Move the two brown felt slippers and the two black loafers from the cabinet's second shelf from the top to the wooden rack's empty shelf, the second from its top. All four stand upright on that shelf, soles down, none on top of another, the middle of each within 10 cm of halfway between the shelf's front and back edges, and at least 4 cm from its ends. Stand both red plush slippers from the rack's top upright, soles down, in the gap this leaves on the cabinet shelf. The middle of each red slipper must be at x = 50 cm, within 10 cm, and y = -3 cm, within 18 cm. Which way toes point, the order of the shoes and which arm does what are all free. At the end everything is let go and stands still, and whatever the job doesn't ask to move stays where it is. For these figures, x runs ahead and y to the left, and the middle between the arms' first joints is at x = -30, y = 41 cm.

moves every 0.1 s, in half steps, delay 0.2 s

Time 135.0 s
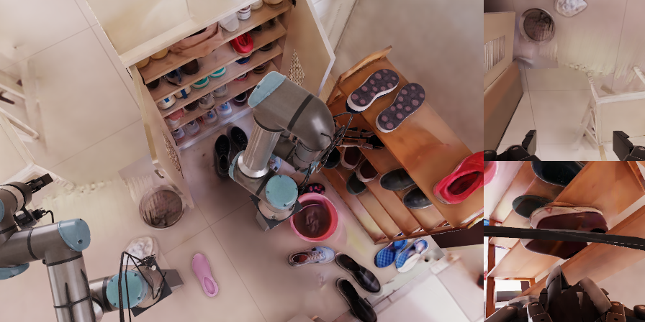C573 R600828378584554496523472593056 L343751310476588540414500449087

R549502455507514494490
R532502470503510495490
R516500482501506498490
R508500490
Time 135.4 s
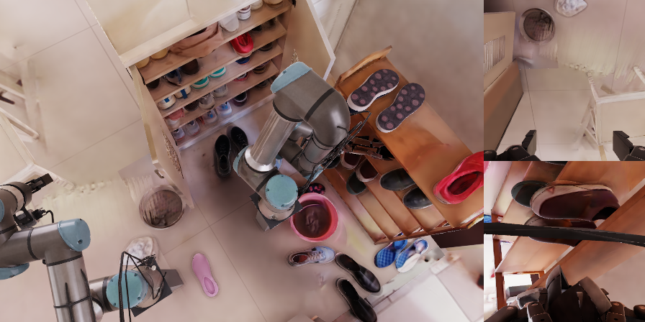C573 R609829371585552490530468590056 L343751310476588540414500449087

R503500495
hold
hold
hold
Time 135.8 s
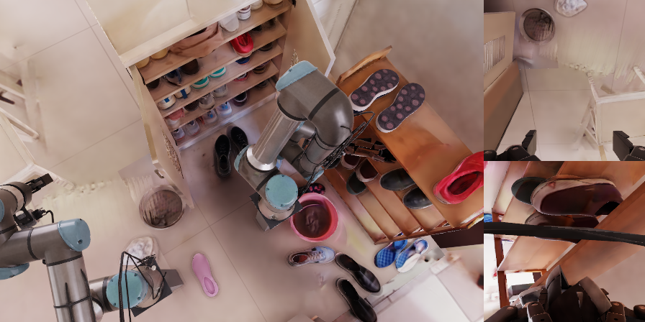C573 R611829369585551489531467589056 L343751310476588540414500449087

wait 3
R505502503
R520506507498494500490
R543510516494488499490
R570516524487480499490
R595520528483472498490
R618522527476466494490
R635522521470462489490
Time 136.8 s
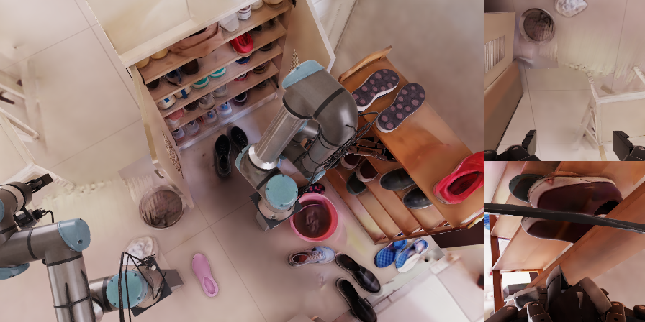C573 R615830371586551491528469591056 L343751310476588540414500449087

R643520513467460483490
R643516503464460478490
R634512492461462476490
R620508485461466474490
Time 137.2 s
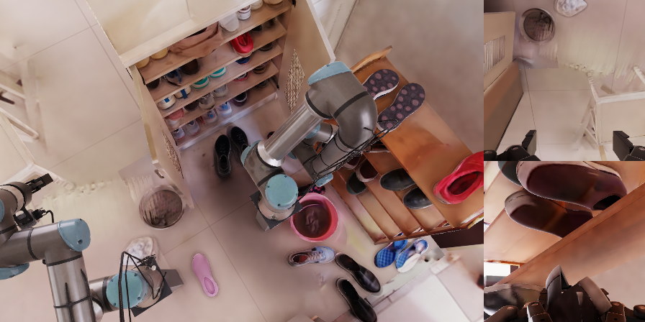C573 R630833374588547498513479597056 L343751310476588540414500449087

R598506480465472475490
R572504483473480480490
R546502487482486486490
R525502494488492493490
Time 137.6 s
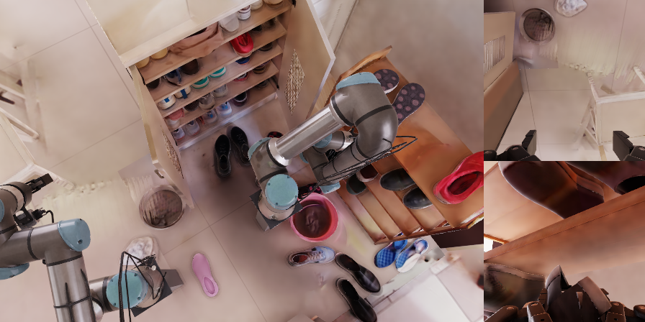C573 R645834372592538505497493600056 L343751310476588540414500449087

R514500497493496498490
R506500501
hold
hold
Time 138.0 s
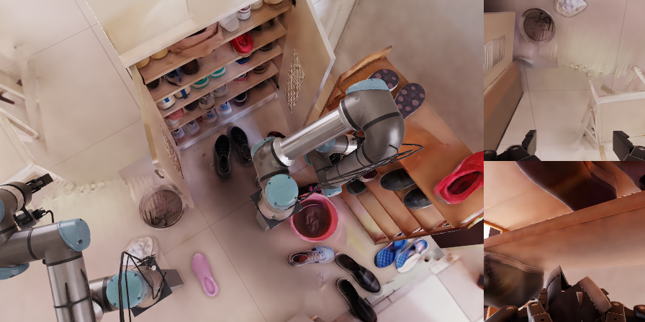C573 R649834371594534507493500600056 L343751310476588540414500449087

hold
hold
hold
hold
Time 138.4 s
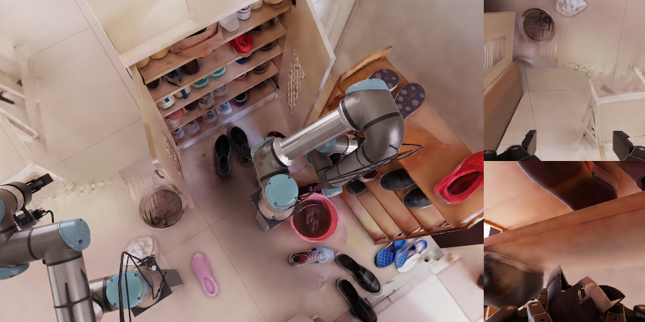C573 R649834371594535506493500600056 L343751310476588540414500449087

hold
R496504499
R494506499501500504490
R492508500499500506490
R489510498500500508490
R489508498500500508490
R489508498500500508490
R489508498500500508490
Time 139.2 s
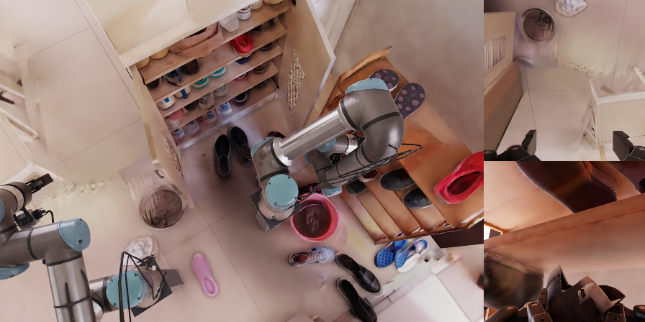C573 R649835371593537507493500600056 L343751310476588540414500449087

R491508498500500508490
R491506498500500508490
R491506498499500506490
R493506498499500506490
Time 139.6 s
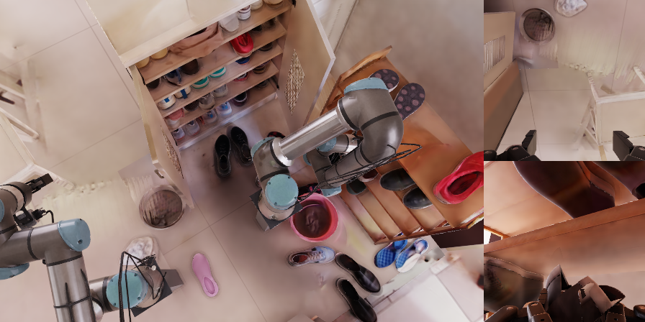C573 R648836371592540507493500600056 L343751310476588540414500449087

R493506498499500506490
R493506498499500506490
R493506498499500506490
R493506498499500506490
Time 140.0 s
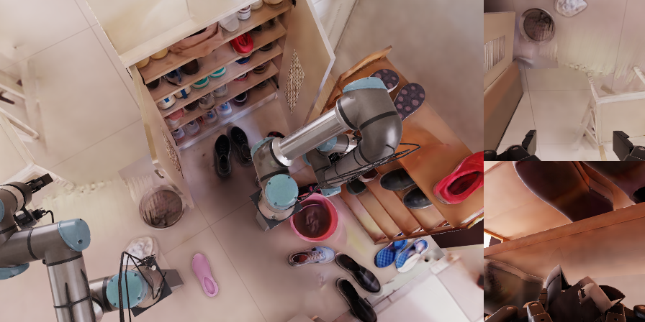C573 R647836371591542507492500600056 L343751310476588540414500449087

R493506498499500506490
R495506497
R495504497
R498502499
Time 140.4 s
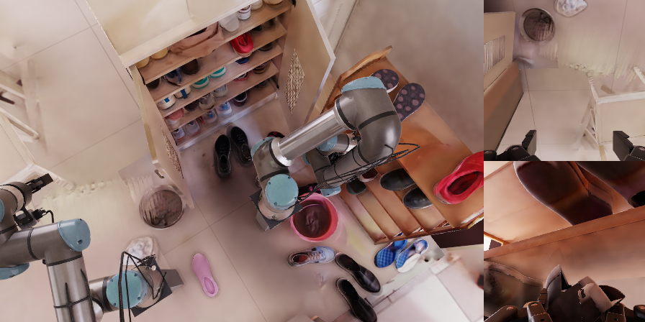C573 R646837371589544507492500600056 L343751310476588540414500449087

hold
hold
hold
hold
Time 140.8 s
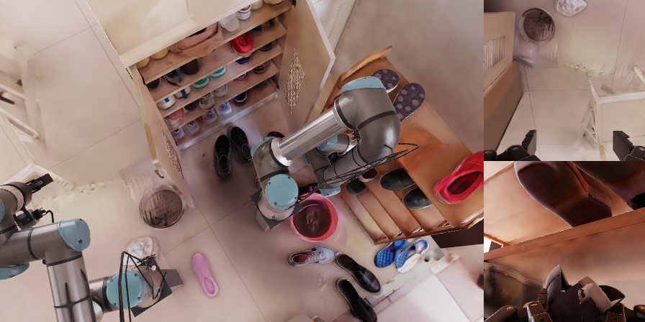C573 R646837371589545507492500600056 L343751310476588540414500449087

R500502498500500500531
R500500498500500500531
R500500498500500500531
R500500500500500500531
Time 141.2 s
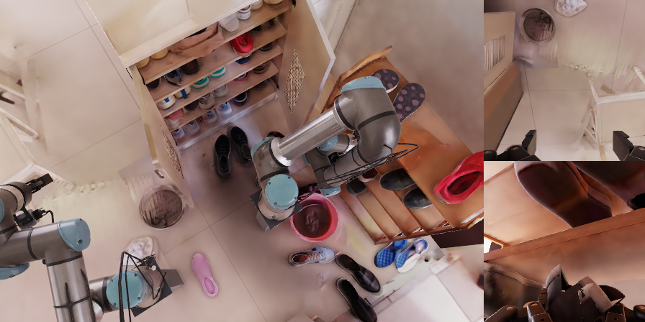C573 R645837371589545507492500600056 L343751310476588540414500449087

R500500500500500500527
R500500500500500500510
R465476498499500504500
R429450495500500508500
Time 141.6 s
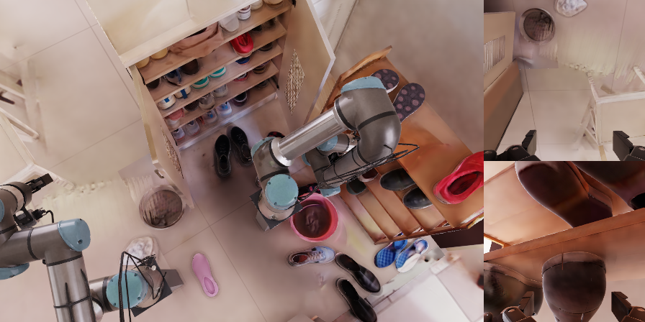C573 R645837371589545507492500600087 L343751310476588540414500449087

R431452496500500508500
R442460498499500506500
R465476498
R481488498
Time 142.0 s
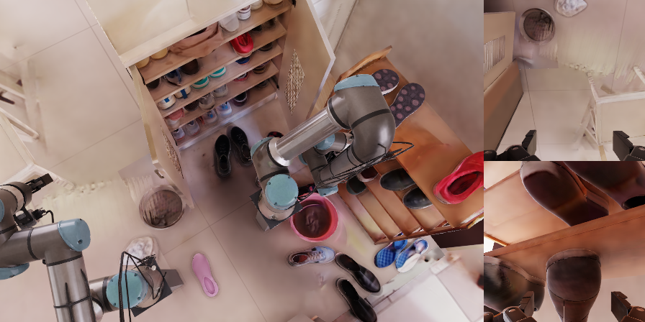C573 R640833370588547507492500600087 L343751310476588540414500449087

R490494500
R496496501
hold
hold
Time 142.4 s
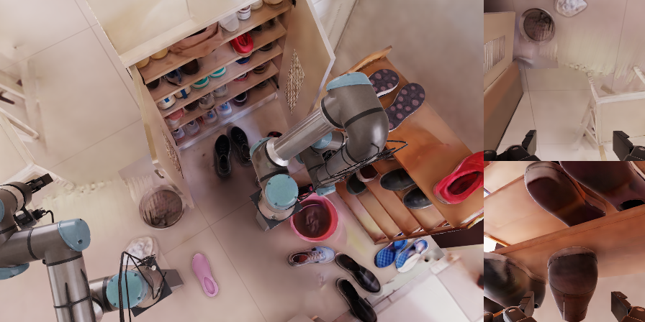C573 R637831370587549507492500600087 L343751310476588540414500449087

hold
hold
hold
R503502497
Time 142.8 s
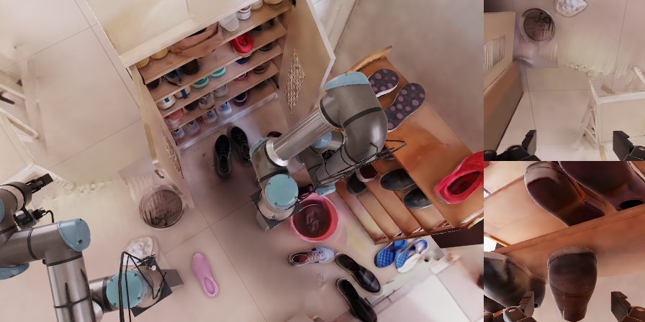C573 R636831370587549507492500600087 L343751310476588540414500449087

R508500492499500502500
R516500482495498505500
R526500471492498510500
R533496457489496513500
R540494443488496517500
R543492430486494520500
R542490418487492524500
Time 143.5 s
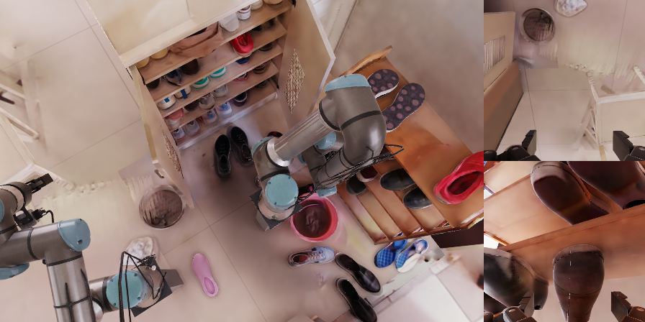C573 R639831367585552506491503600087 L343751310476588540414500449087

R539488406487490524500
R533484397490490525500
R525480391492490525500
R514474390495488524500
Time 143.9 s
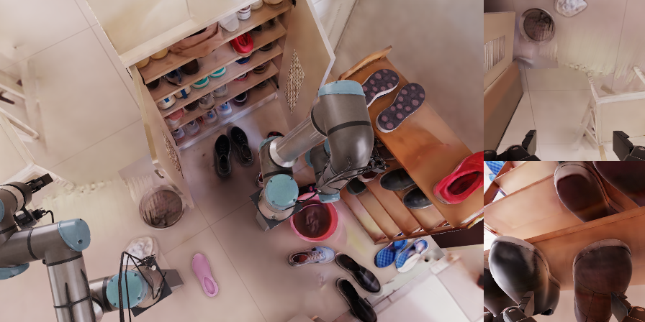C573 R644829358580560505488508599087 L343751310476588540414500449087

R504470390499488523500
R495466392503488520500
R485462397506490515500
R479458404509490512500
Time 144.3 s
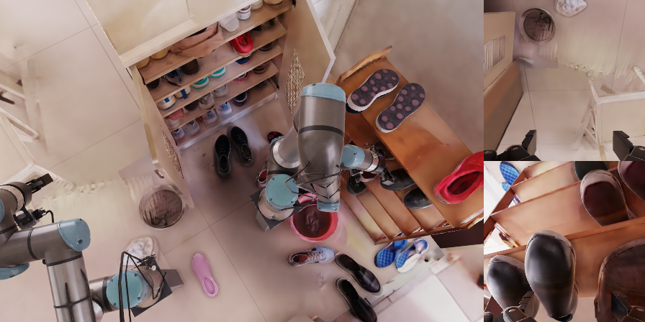C573 R647827345573568507483509598087 L343751310476588540414500449087

R474454412512492507500
R471452421513492503500
R471452431514494499500
R471452441513496495500
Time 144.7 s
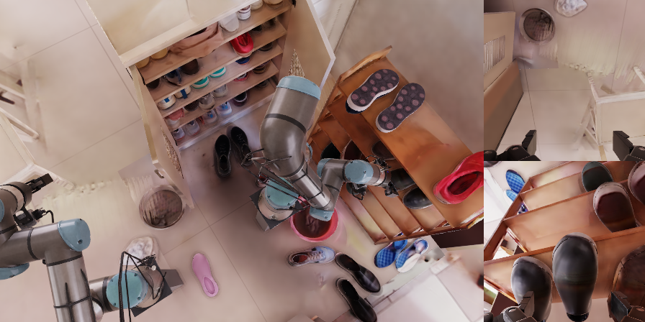C573 R645822333569571512478505597087 L343751310476588540414500449087

R473454449513496493500
R478458458510498491500
R481464465508500492500
R485472473506500492500
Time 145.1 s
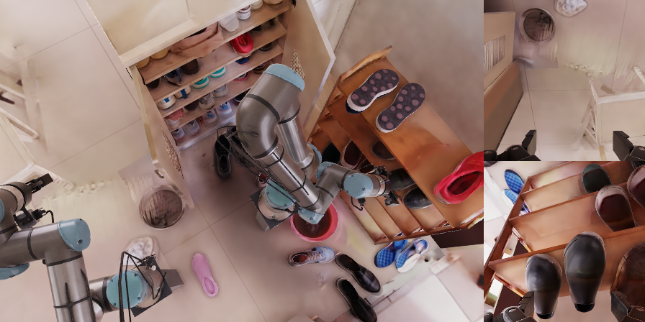C573 R642816325569570518476500597087 L343751310476588540414500449087

R489480482505500495500
R493488487
R494492493
R497496497
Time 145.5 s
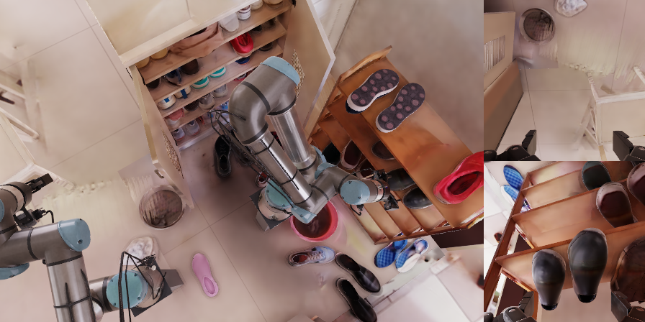C573 R640812322571567520475498597087 L343751310476588540414500449087

hold
hold
hold
hold
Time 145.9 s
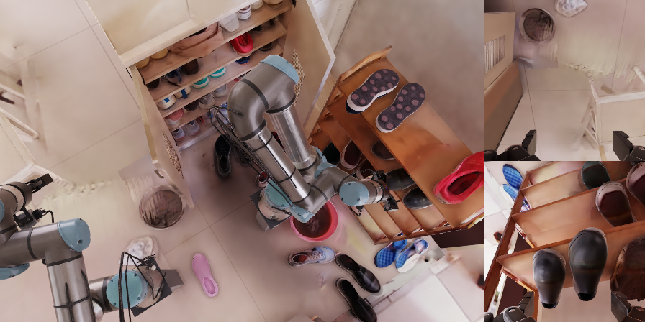C573 R639811322572567520475497597087 L343751310476588540414500449087

R506494499502498500500
R519478493502494501500
R540454488505486505500
R566426484510476508500
R590398482513468511500
R611374481517460512500
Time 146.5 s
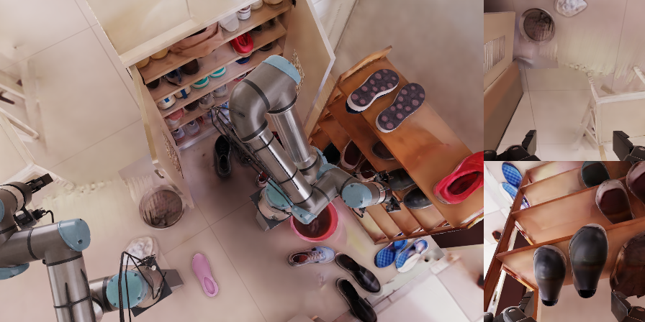C573 R641809321571567523473496596087 L343751310476588540414500449087

R626358484519456512500
R633350488521454511500
R634348494521454511500
R628356502521456509500
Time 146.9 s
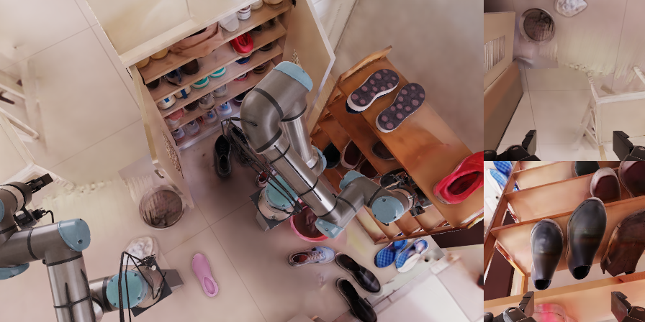C573 R654795318563568537459488591087 L343751310476588540414500449087

R615372507521460509500
R597394509518466506500
R572422509514474505500
R547450507509484504500
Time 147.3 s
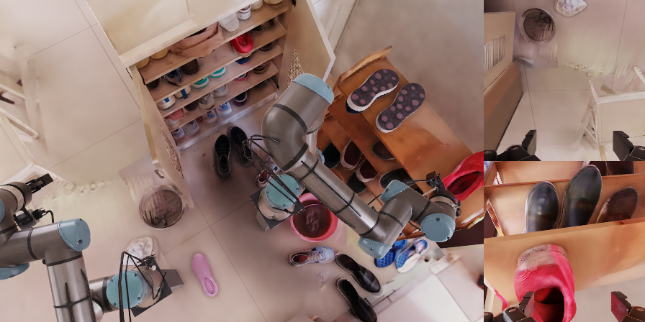C573 R669777317552566554444479580087 L343751310476588540414500449087

R528472506505490503500
R514486505
R507494504
R503498503
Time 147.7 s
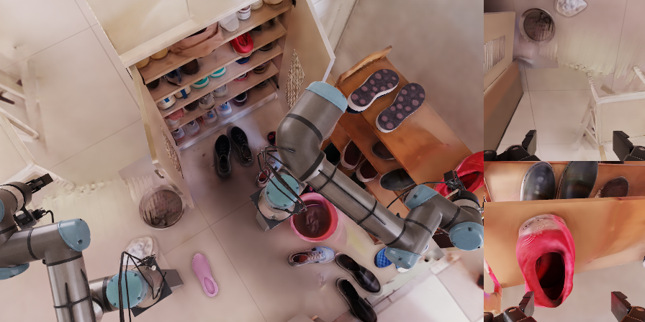C573 R676770318546565561438474575087 L343751310476588540414500449087

hold
hold
hold
hold
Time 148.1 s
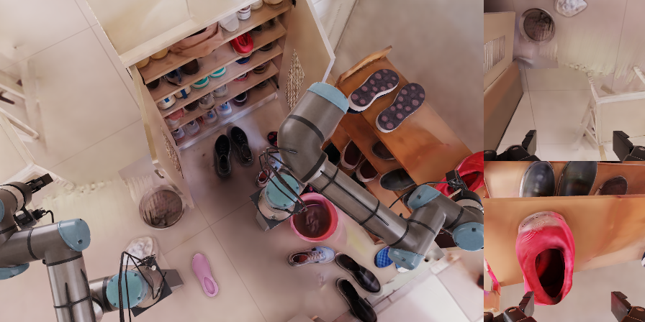C573 R676769318546565561438474574087 L343751310476588540414500449087

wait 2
R503512503500500500460
R504522509500498500460
R506534515500496500460
R506538517
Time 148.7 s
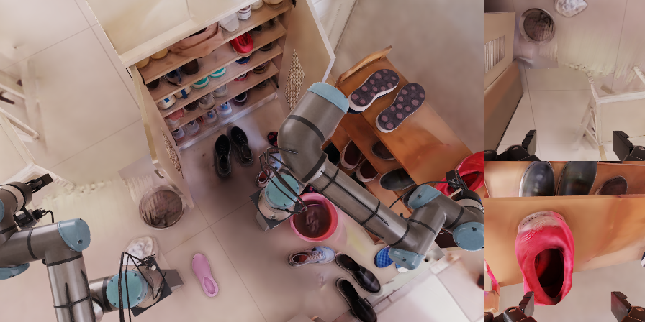C573 R676769319545565561438474574087 L343751310476588540414500449087

R509540518500496500464
R508538517500496500480
R508536517500496500490
R505528513500496500490
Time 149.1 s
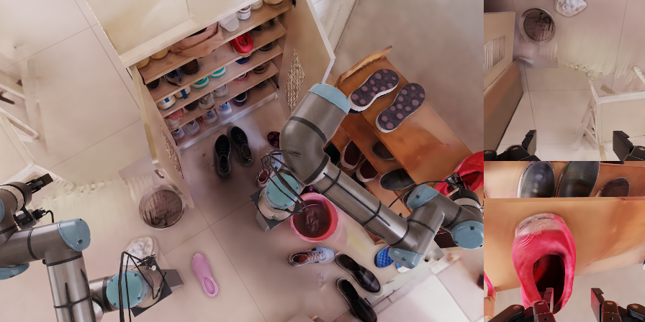C573 R677774320544565562436474573047 L343751310476588540414500449087

R503526512
R502524510
R502522510
R502522510
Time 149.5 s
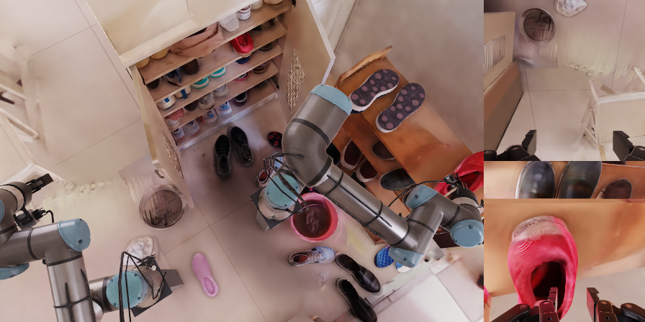C573 R678777322543565563435474572037 L343751310476588540414500449087

R502520508
R502520508
R502518508
R499516506
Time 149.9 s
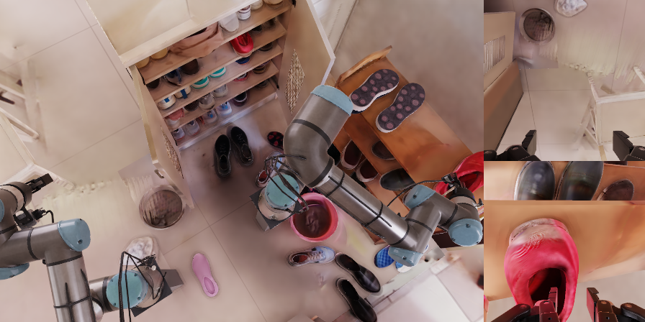C573 R678780323543565563435474571037 L343751310476588540414500449087

R499514506
R499514506
R501512504
R501512504
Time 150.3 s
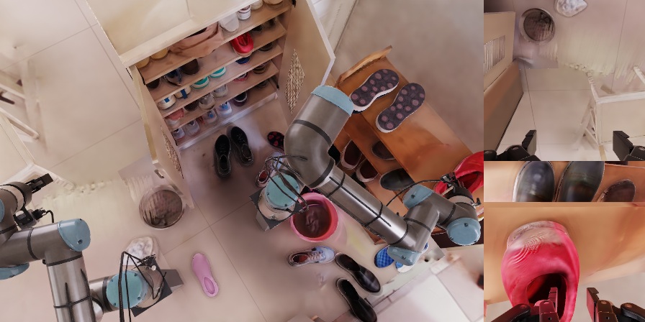C573 R678782324543565563435474571037 L343751310476588540414500449087

R501510504
R501510504
R501508504
R501508504
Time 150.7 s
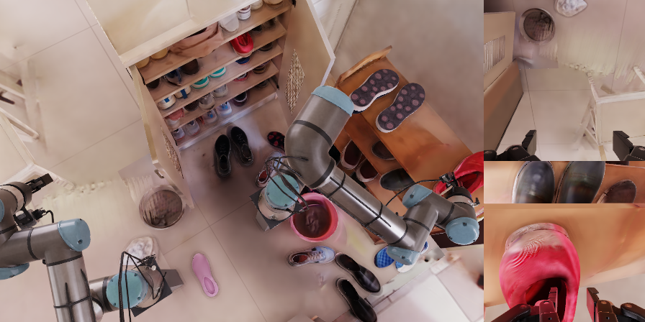C573 R679783325543565563435474571037 L343751310476588540414500449087

R501508504
R501508504
R499508504
R499510504
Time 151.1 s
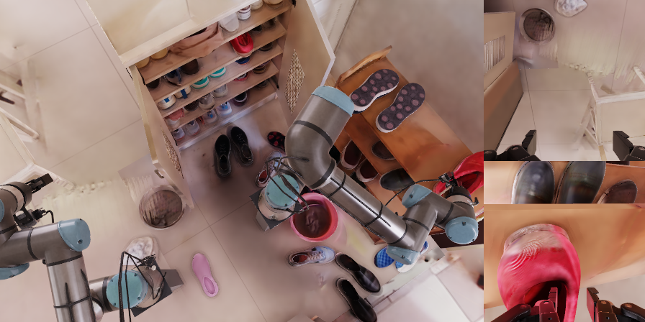C573 R679784325543565563435474571037 L343751310476588540414500449087

R499510502
R500508502
R500506502
R500504502
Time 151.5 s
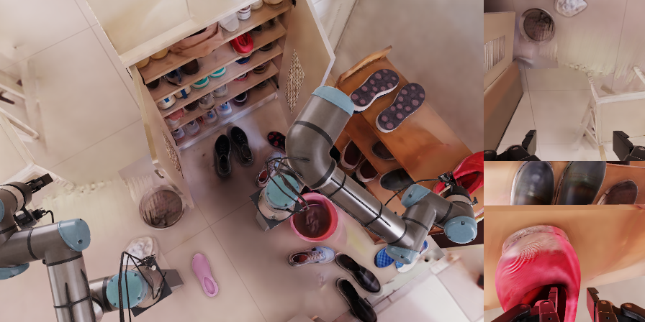C573 R679785326543565563435474571037 L343751310476588540414500449087

hold
hold
hold
hold
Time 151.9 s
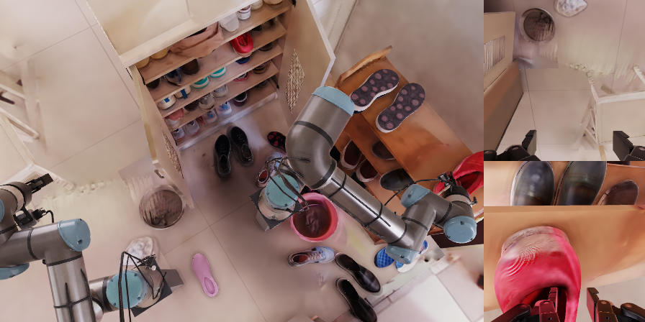C573 R679785326543565563435474571037 L343751310476588540414500449087

R500500500500500500462
R500500500500500500463
R500500500500500500463
hold
R500498500500500500476
